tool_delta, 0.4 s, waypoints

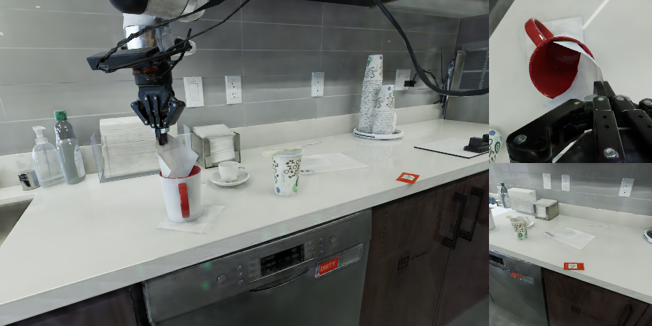R -187 121 571, 0 100 0, -92 0 40, 2. Camera 302, -1 31 95, 100 4 0

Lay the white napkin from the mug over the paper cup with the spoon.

R500472400486500500499
